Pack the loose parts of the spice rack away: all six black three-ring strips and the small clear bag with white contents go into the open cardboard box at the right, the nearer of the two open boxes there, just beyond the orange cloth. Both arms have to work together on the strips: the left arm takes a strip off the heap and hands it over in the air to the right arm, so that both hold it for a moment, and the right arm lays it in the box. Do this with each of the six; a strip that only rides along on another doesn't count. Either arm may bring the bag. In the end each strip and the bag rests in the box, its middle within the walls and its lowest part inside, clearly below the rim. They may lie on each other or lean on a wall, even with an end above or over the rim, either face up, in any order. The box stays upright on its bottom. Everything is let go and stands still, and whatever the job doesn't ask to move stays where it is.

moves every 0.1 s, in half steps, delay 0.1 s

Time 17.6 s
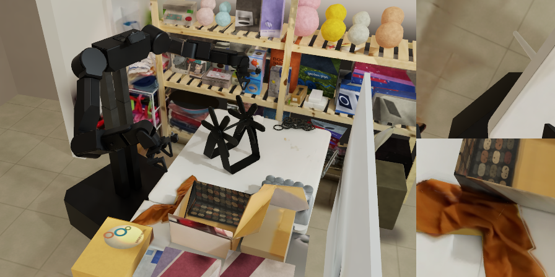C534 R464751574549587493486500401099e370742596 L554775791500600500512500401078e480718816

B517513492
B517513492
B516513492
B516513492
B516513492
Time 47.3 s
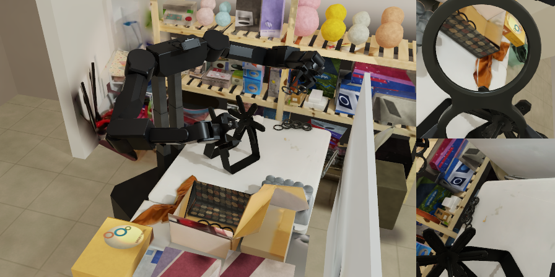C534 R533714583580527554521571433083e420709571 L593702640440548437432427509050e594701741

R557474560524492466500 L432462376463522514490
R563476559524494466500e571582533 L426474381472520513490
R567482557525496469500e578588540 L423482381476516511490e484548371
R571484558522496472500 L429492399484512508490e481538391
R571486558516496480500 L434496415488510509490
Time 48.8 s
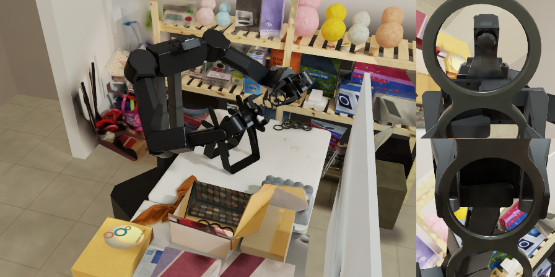C534 R563700610577479560555569453083e452730584 L567693601423521439445430546050e591714702

R508504509
R508504509
R505502507
hold
hold
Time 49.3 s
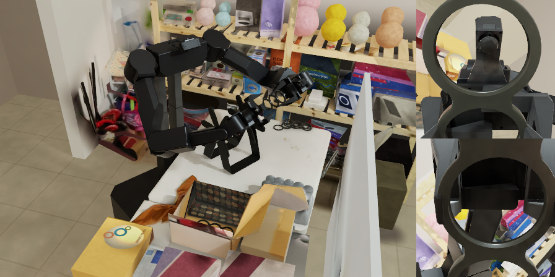C534 R564700611577479561556569454083e453731584 L566693601423521440445430546050e591714701

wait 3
R503506500502500501491
R504508501500500500491
R503506500500500500460
R500502500502500501466
R500500500500500500481
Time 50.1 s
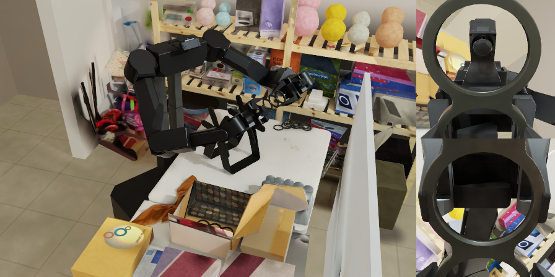C534 R565701611577479560555569453055e454731585 L566693601423521440445430546050e591714701

R499500502500500500491
R500500500500500500491
R500500500500500500491
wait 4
L500500500500500500514
L500500500500500500505
hold
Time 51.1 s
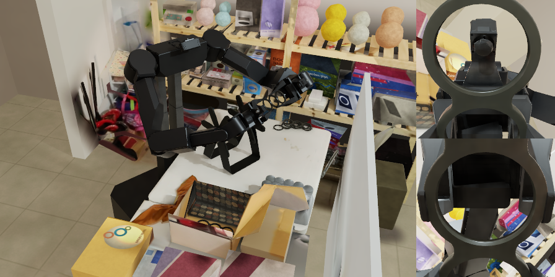C534 R565701611577479560555569453050e454731585 L566693601423521439445430546055e591714701

hold
hold
hold
hold
R497500498 L503498502500500500514
R495500496 L505498507500500500514
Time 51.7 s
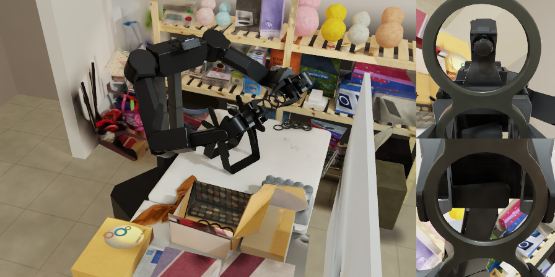C534 R565701611577479560555569453050e453731584 L566693601423521439445430546057e591714702

R478502483499500504490 L521498522502498501518
R462502470498500506490 L537498537503496500511
R435504444489504514490 L562504566510490497506
R419504432484504523490 L579508590515486497500
R404502422477504530490 L588518612522480492500
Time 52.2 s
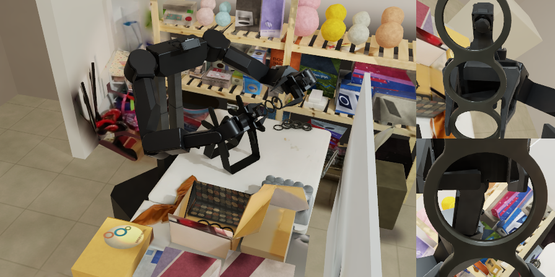C534 R558706604579489560547574451050e445729581 L573694608424524439444427541077e593712709

R402500421472506536490e401446464 L584522619527476491500
R402498424468504538490e411438468 L576530628534474489500
R407502427468504538490 L570536628537472488500
R411520423466506544490 L560544628537474488500
R412530424466506544490 L556550627539474490500
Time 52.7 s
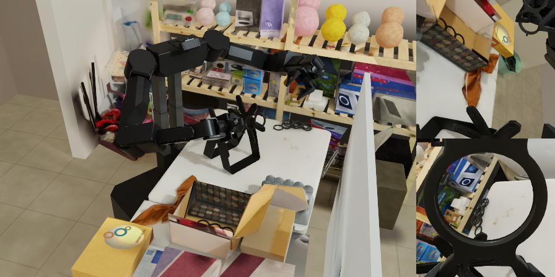C534 R535714584577533555516573433050e424716574 L593703637441547434434425505077e594703739

R419544429467504545490 L554558626540472488500
R422552431467504548490 L553560627540472488500
R430560430469508547490 L548568627541472489500
R431568426469510547490 L548574624541472489500
R433578433472508549490 L544578623543474490500
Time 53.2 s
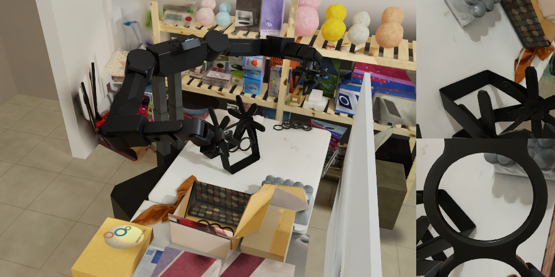C534 R515730568554576536486550415050e415703570 L607718667462572442433436464077e587690763

R438582436473508547490 L544580623543472490500
R446588445471508546490e513460493 L539580619542472492500
R449594448471508546490e526462490 L536586622545472492500
R453600453474506543490 L534588615542472492500
R464610462480506535490 L534594616543472493500
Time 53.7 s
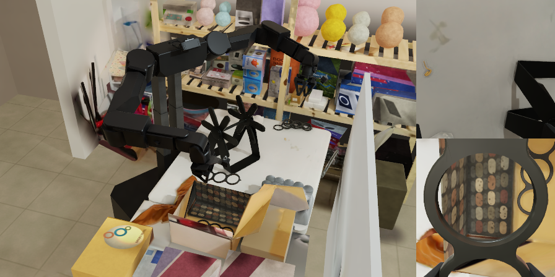C534 R501755554516598510466515407050e418698569 L618739696481592465442460429077e581677773

R480624480489502524490 L535598611543472493500
R481636488495502516490 L533600604542470492500
R475642490497504513490e539546508 L526610594539472492500
R479634488501504508490e540548511 L518620580535476494500
R487610490 L509630563528480499500
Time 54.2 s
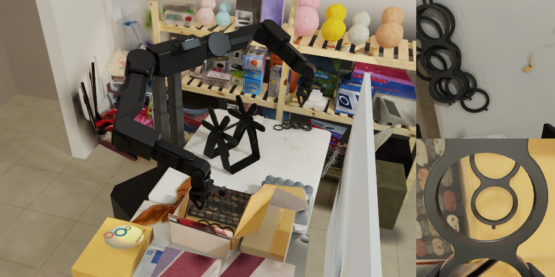C534 R497785548502600500463501407050e426706570 L628765721495600497462495408077e582679771

R491600493 L508630555523484500500
R492570494 L507616546516488500500
R492550494 L505606539510492500500e501578483
R498524493 L504584531507496501500e496566489
R500514497 L499568517500494500500
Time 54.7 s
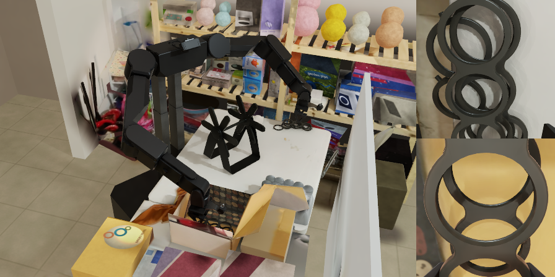C534 R495804547501600501462501407050e433715573 L629795732496599512471510405077e586696765

R502508501500498500529 L507538511
R500504503500498500529 L503524515
R499502502499500502520 L501516511
L499510507
R499502504 L499506507
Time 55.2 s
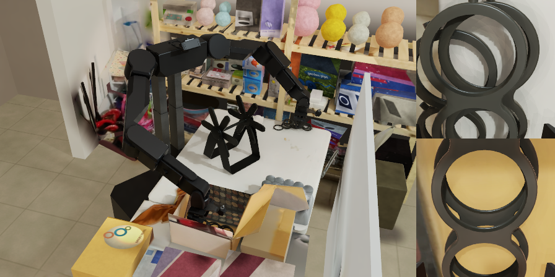C534 R496805547501600500462501408077e434715573 L629803732496599510473509404077e585704763

R499502504 L501502508
R500502503 L499502507
L499502507
L501502506
R503500502 L499500504
L499500502
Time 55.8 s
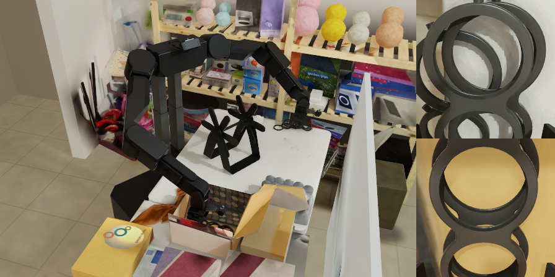C534 R495806547500600500462500407077e434715573 L629804733496599511473510404077e585704763

hold
hold
hold
hold
L501498498499500502463
L501498498499500502463
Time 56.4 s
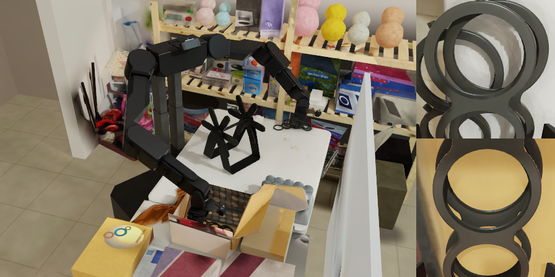C534 R496806547500600500462500407077e434715573 L629804733496599511472510404070e585704763

L503498500500498500477
L503498500500498500491
L501500498500500500491
L500500500500500500491
R500478500 L500488500
R500458500 L501476498
R502406497 L502446497
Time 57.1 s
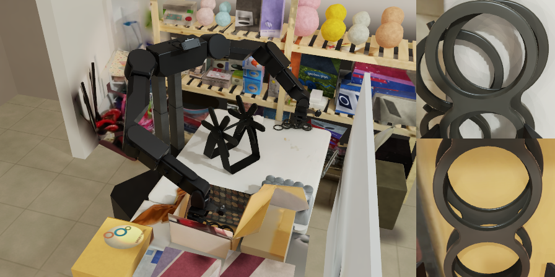C534 R495805548499600501462500407077e434714573 L629804733496599511473510404050e585703763

R494368488 L505420497
R504336475496502492500 L511410499
R509336482497500490500 L513418493
R509380495499498492500 L505448487
R502416494498500493500 L503470490
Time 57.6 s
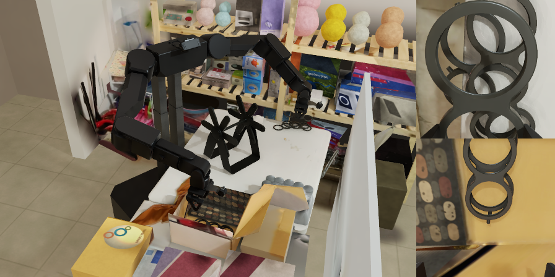C534 R495778548498600501463500407077e425703569 L629790734495599513473511404050e585694766

R497454495 L502482494
R496472492 L504484498
R496480489 L506484499
R496480489 L507484501
R496480489 L506488499
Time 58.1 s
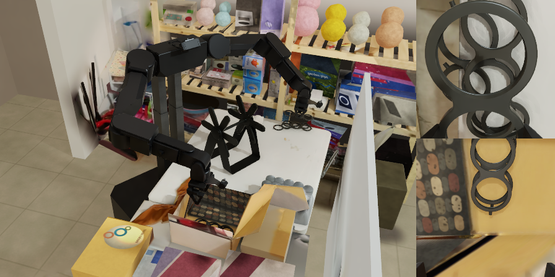C534 R495772549499600501463501407077e424700569 L628789733495599512472510405050e585693767

R496482489 L504492498
R497490495
hold
hold
hold
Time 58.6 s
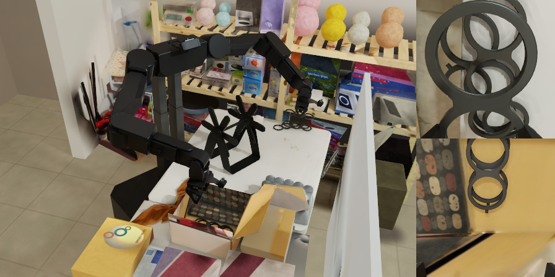C534 R495770547500600501462501407077e422699569 L629788733496599512472510405050e585692767

hold
R502490501 L500488497
R502480501 L498476496497502500490
R509460505502498494500 L497448485490506503490
R512444507506498489500e491458495 L496426479488510503490
R517430511509498482500e481452495 L494402462479516501490
R516422512509496479500 L487388449473520502490
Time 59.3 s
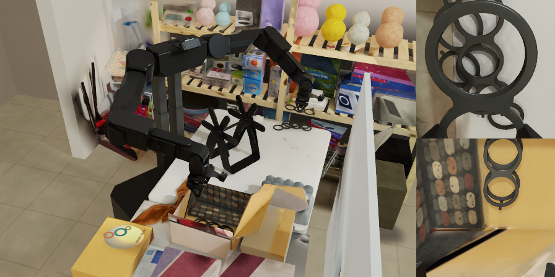C534 R497761550506600506463508408077e420694568 L628776729493600504468501405050e583684770

R521430524515496471505 L481384437470526502490
R529432528516496467505 L476388423465528506490
R534436532517496465506e478484503 L471398411464528507490
R537442534519496466500e483488502 L472404407463526504490
R534448534516494470500 L466410397462526506490
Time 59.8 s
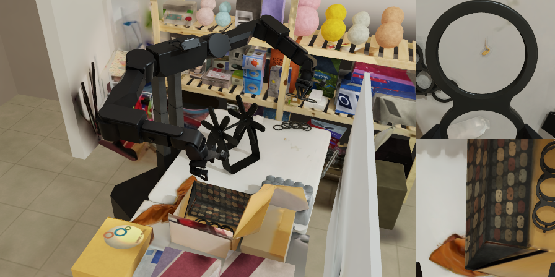C534 R505743557534592522471533410083e414689569 L621748710484596476449471419050e580672774

R540452539519496466500 L465414396462528506490
R541454542519496466500 L460422382458530508490
R539466548520494468500 L454432377460530509490
R540474549522496469500 L452432373460528509490
R545474550522496469500 L451432375459528511490
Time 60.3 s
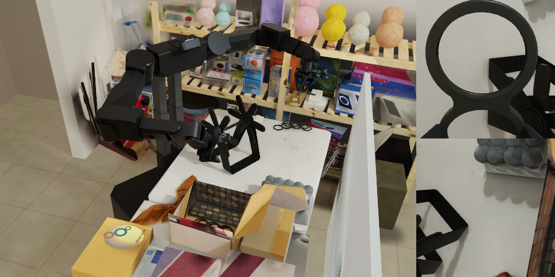C534 R516728566560571537489554416083e412691569 L612725684470582452435445447050e582682771

R548474555523492467500 L448434375459530511490
R555474563523492467500 L448440375460528509490
R561478565523492467500e535568504 L447440372459528511490
R559478567522490466500e539578508 L449444377461528510490
R562478567523492464500 L448448375461526510490
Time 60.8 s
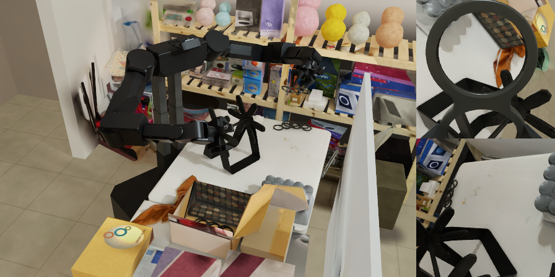C534 R526719576575545549508567426083e414699570 L600710656452562437431430484050e590699756

R559478564524492466500 L443452374460526512490
R559478561524492466500 L438460375462528513490
R560484560525494469500e563586527 L435466375465528513490
R564490558525494471500e573592534 L431474377470522512490
R568488556525496469500 L427482379476518511490
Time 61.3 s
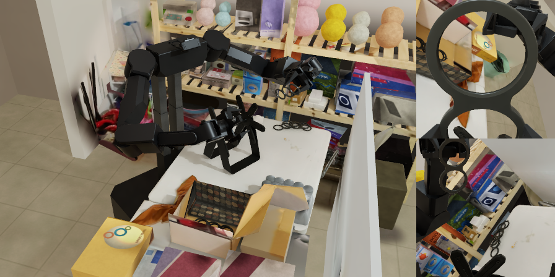C534 R540708592580505560539572442083e426716573 L583695624431532435438427531050e593712724

R572490554520498475500 L431498397485516506490
R573490552516498480500 L435504408491512505490
R569494551513498487500e580546537 L454508436498504503490
R569500549509498495500e576538536 L463510453e494494462
R553500539508500496500 L480510474e501490483
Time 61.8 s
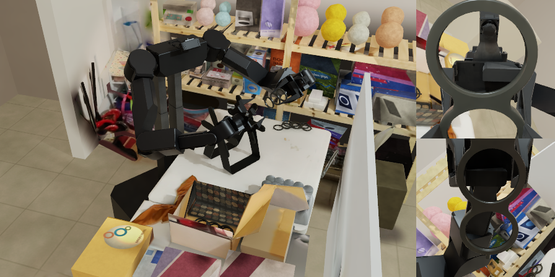C534 R555702606577481561555569452083e443728580 L568692603423520439445430546050e590717703

R545506527 L488508486
R530508516 L496508492
R525510514 L498510493
R517510511 L498508493
R514512508 L496510492
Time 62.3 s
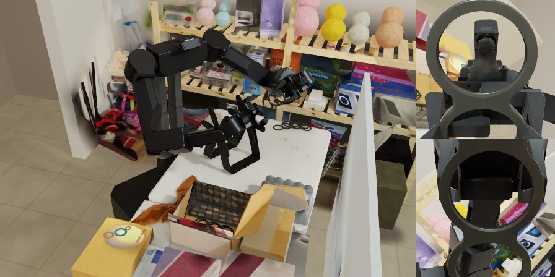C534 R562701610577478560556569454083e450731583 L567692602424521439445430545050e591715701

R514514508 L498506493
R513512510 L497504495
R513512510 L495502496
R513512510 L497500498
R509510507
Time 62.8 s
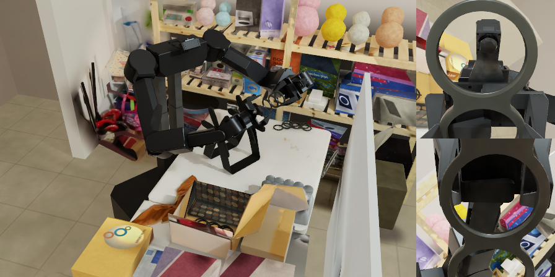C534 R562701610577478560555569454083e451731584 L566693601423521439445429545050e591715701

R505506504
hold
hold
R502502501500498500460
R500502500500498500460
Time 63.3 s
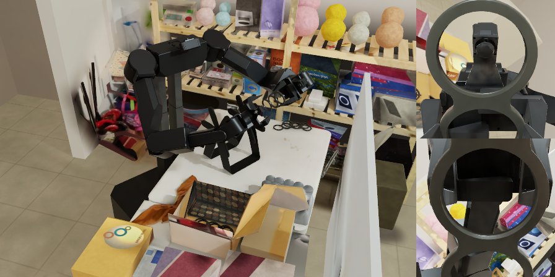C534 R563702611577478560555570454077e452731584 L566693601423521439445429545050e590715701

R500500500502500501471
R499498502502500501490
R499498502500500500491
R497498500500500500491
hold
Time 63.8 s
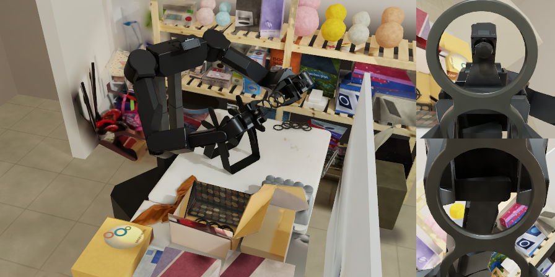C534 R564702611577479560555570454050e452731584 L567693601423521439445429545050e590716701

hold
hold
hold
L500500500497502500514
L500498500497500500505
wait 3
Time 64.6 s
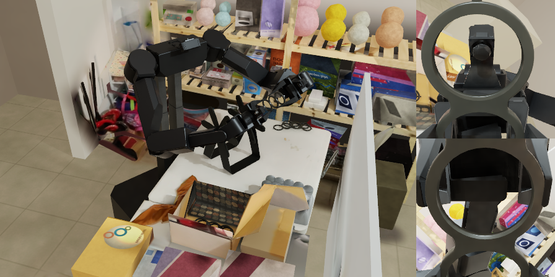C534 R564703611577479560554570454050e452731584 L566693600423520439445430545054e590716700

hold
hold
R497500498 L503500502500500500514
R495500493 L505500507500500500514
R478500480498500503490 L521500522503498500518
R465502467495500506490 L534502537504498498511
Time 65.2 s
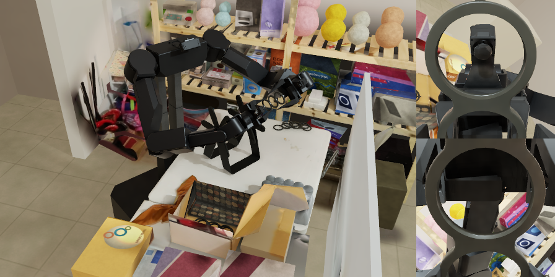C534 R563702611577479560555570454050e450730583 L566693601423521440445430545070e591715702

R442506447489504517490 L560504567510492497506
R429508435486506525490 L575508586515486497500
R413504427477506530490e407458466 L583518608523480493500
R411504423472504536490e412448469 L581524617529476492500
R413504422470506538490 L575534625533474490500
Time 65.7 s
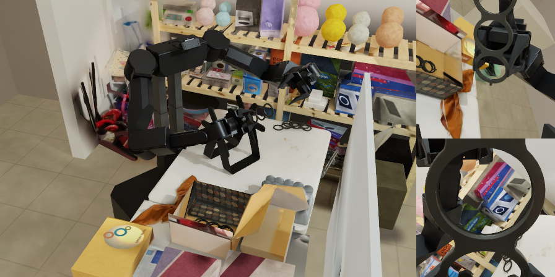C534 R546709596580506560535576445050e433724577 L582697619430532436440425529077e594711720

R417512418467508543490 L567540626536474490500
R419524422466506544490 L558548627537474488500
R424540425467506545490e453446489 L555552624539474490500
R429554429469506547490e462456493 L551558623539474490500
R433556427473508545490 L552562622540472488500
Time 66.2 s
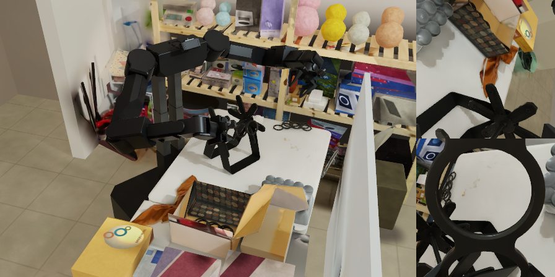C534 R526717578571550550505566425050e417709572 L597707647447555435433426492077e592701748

R435566424470508548490 L548570624541472489500
R438574421470510548490 L546572623541472489500
R443586430472510549490 L542584622545472492500
R446590435472510549490e509456492 L539584619543474493500
R453596443473510547490e520458490 L539588616543474493500
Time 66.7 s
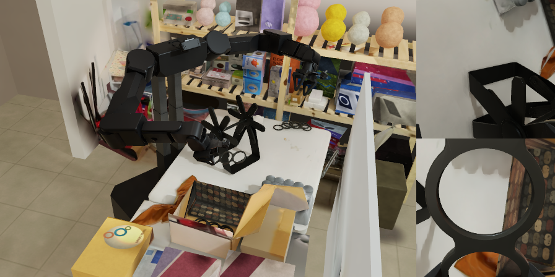C534 R508738562538588526477537410050e413700570 L612726679470581450435444448077e584685769

R453600440470510548490 L537590615542472492500
R462612455476508540490 L534594613542472492500
R476620469481504534490 L534598615545470492500
R489630481489502524490e554526499 L532602606543470493500
R487650487495502519490e553540503 L528608603542472495500
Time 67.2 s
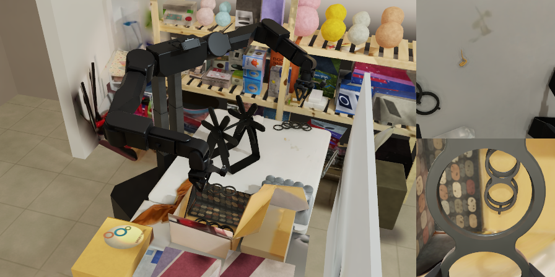C534 R498763550508600502464504407050e420698569 L621750705488597477449474418077e581677773

R480648487499502514490 L524616590536474496500
R486640489499504507490 L518626578535474497500
R490618490501504506490 L506634561528480499500
R494602495 L506634551521484499500
R499572494 L503622545517488501500
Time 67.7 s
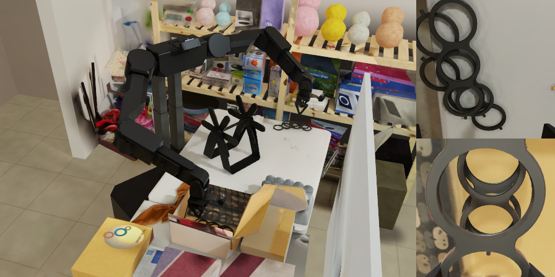C534 R495795548502600501463502407050e429709571 L628779725496600505467503405077e584687768

R500552497 L502612537512492501500
R502532497 L501588528507494501500
R503522500 L499570524504496501500e494556488
R503514502499498502529 L501546518e494540495
R503512505499498502529 L498534509
